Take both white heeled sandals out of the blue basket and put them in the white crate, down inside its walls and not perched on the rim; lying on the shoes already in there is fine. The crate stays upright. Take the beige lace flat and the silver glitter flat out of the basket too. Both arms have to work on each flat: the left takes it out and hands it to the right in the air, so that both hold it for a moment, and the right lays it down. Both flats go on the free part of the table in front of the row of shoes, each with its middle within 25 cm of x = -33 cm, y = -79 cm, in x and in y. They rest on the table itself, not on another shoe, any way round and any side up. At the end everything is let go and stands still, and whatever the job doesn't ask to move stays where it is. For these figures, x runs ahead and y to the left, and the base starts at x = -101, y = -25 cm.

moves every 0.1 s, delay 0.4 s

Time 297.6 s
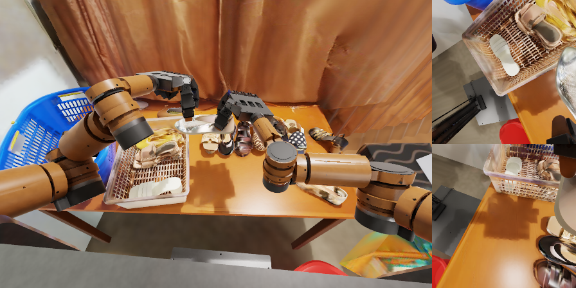C550 R502627386448585490466469411038e604607311 L469613385515593465473538589099e392609331 E504550

R541523471500511500500 L444505518494495503500
R543525468499511500500 L441505519493496503500
R543525468500512501500 L440505520493496503500
R543524469500512501500 L441504520493495502500
R543525468499512500500e516515477 L441504520493495502500
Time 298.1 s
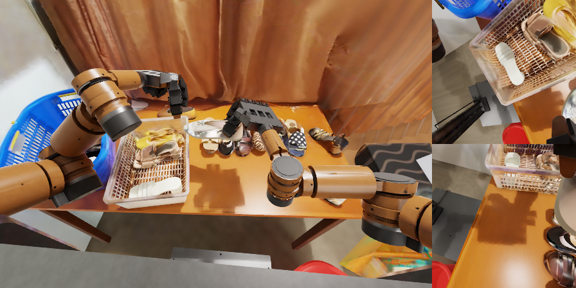C550 R512632379446584497456469416038e608613306 L455614389513591460469542585099e385609333 E504550

R543525468500512500500e516513477 L440505517493495502500
R543524469500512500500 L440505515494495502500e476496502
R542526470500511500500 L440505511495495502500e477498499
R539527471500511501500 L440505507495495501500
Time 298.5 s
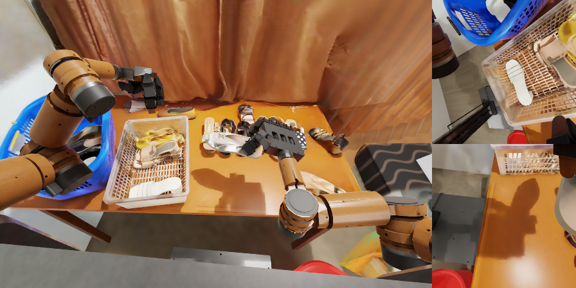C550 R533644363446583508440468427038e616623293 L426617399512586450461550577099e370607336 E504550

R532532476499509500500 L439506503496495501500
R525536481499506499500 L439506500497495501500
R516541489500504499500 L439506496498495501505
R508546494 L439506493499494501505
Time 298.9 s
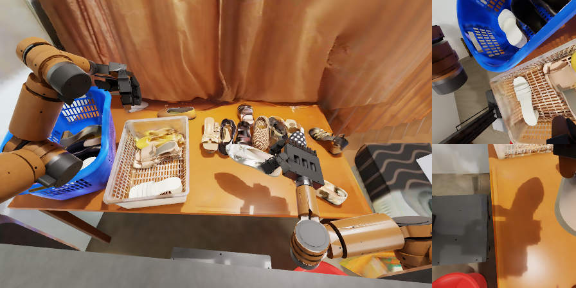C550 R549653352447583518430468437038e621627283 L403619404513582445455554571099e360606336 E504550

R503548497 L439507489501494501500
R502549499 L439507487502495501500
R501535499 L444511485502495501500
R500522499 L450514484503495501500e482514466
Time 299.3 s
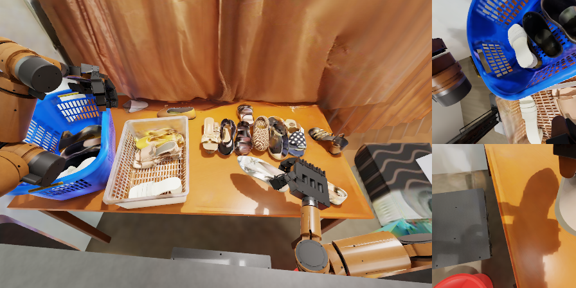C550 R558669346448583522425468443038e623630274 L377622404516580443449556565103e346606331 E504550

R500514499 L462522482505497501500e491521460
R500510499 L473528480505497501500
R500505500 L485536477505498501500
L495542476506499500500
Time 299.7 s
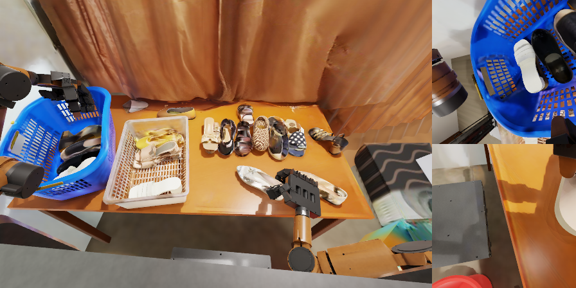C550 R558686345449583522424468443038e619631270 L352626398518583447444553563104e334610319 E504550

L502547474505499499500
L507549474504500500500
Re500498507 L507540479503500500500
Re500498508 L505529483503500499500
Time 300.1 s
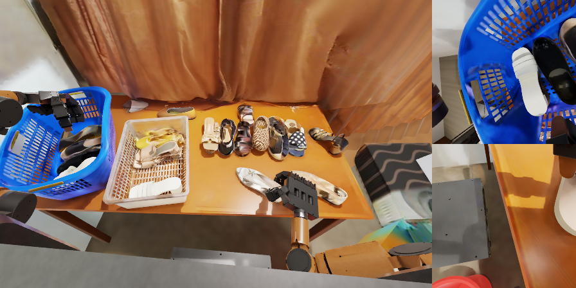C550 R558690345449583522424468443038e617630270 L342640389519588457441545567104e335622296 E504550

L502514491
L501505497
L500500500
Le496498499
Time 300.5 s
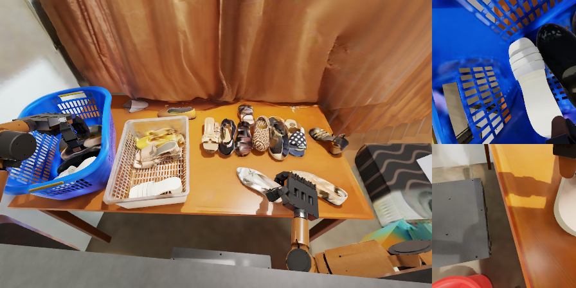C550 R558690345449583522424468443038e617630271 L344656382519591462441541569104e342629279 E504550

hold
hold
hold
hold
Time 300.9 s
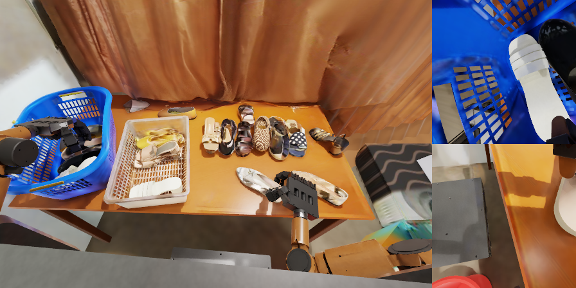C550 R558690345449583522424468443038e617630271 L345658380520591463441541570104e344630274 E504550

R498500497500500501532 L502502493
R497499495500500501532 L504505486
R496500494500500500540 L507509477
R495500493500500499534 L510511470
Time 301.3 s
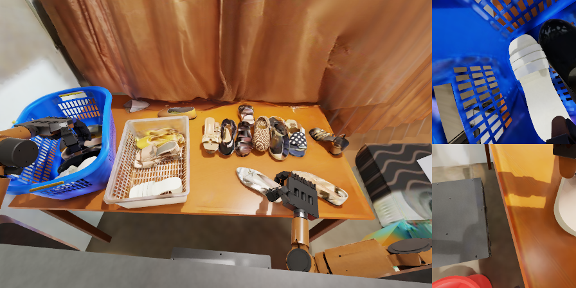C550 R558690345449583522424468443038e617630271 L345658380519591463441541570104e345630272 E504550

R497493495500500500514 L510514470499501500500e502491461
R499486498 L508516472e490483459
R500473500 L503521482
R500461500e511497516 L501526493
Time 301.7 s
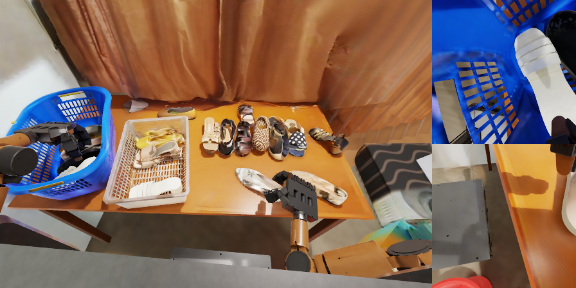C550 R557690343449583522424468443101e617630271 L347661371519591463441541570104e346629264 E504550

R500452501e511497517 L501521499
R499446501 L500516499e492493493
R500444501 L500510499e487491494
R499444501 L499508498
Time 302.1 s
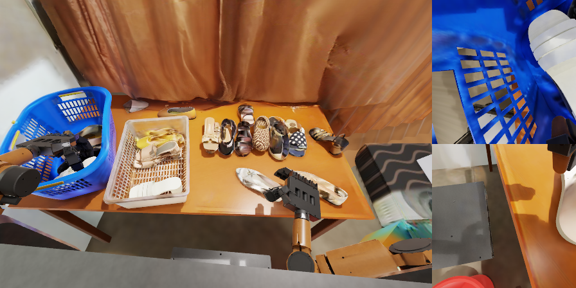C550 R556679342448583522424468443101e619630273 L349670364519591463442541570104e346626252 E504550

R499457501e497499501 L499503501500500501471
R499469500e496501495 L499501503500500501471
R500485499 L499500504500500500474e486494502
R499496500 L499499505500500500475e484493502
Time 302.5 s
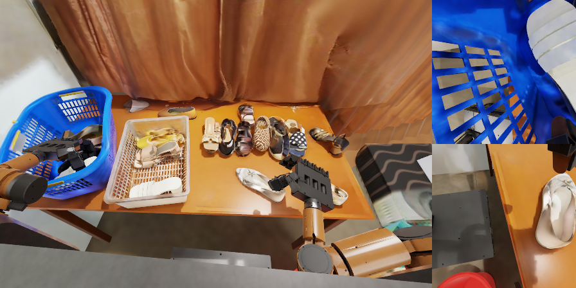C550 R557658342449583522424468443101e622629278 L349674364519591463442541570104e345624251 E504550

L497500503500501501478
Re499502490 L499499504500500500487
Re499503488 L499497504500500500494
L499494503e489495503
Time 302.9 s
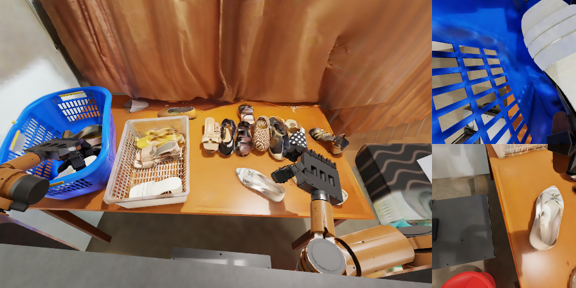C550 R556648342448583522424468443101e621629278 L349675366518591463441541570048e343624252 E504550

L498490506e485494506
L496488509
L495475517
L493465524
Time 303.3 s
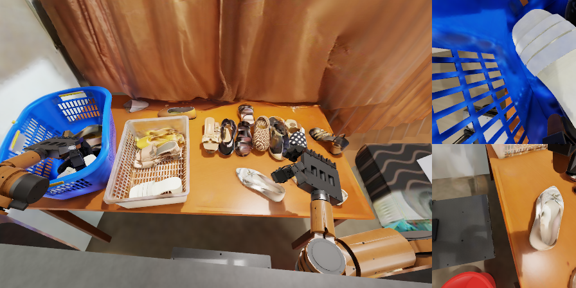C550 R556648342448583522424468443101e621629276 L349674368519591463442541570037e339623254 E504550

Re499502490 L491454530
Re499502490 L490446533
L489444534
L489444534e465468548
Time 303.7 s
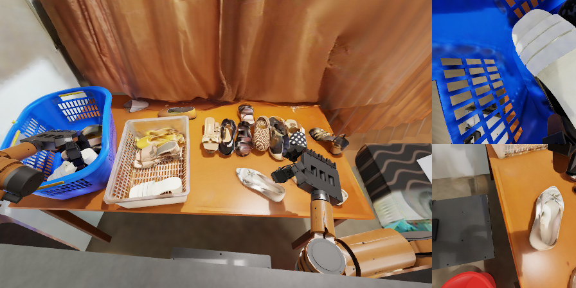C550 R556648342448583522425468443101e621630276 L346666372519591462441541570036e332620260 E504550

L489444534e469464548
L488444534
L491455527
L494466520
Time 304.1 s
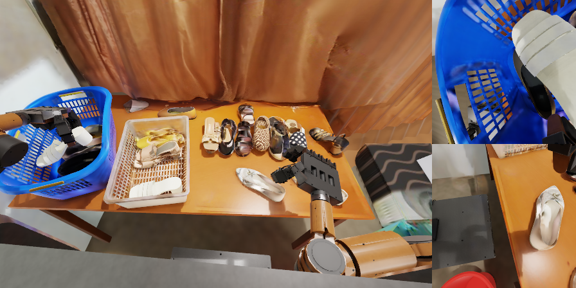C550 R556648342448583522424468443102e621630274 L343645386519591462442541570036e319613279 E504550

L497483510
L499495503
hold
hold
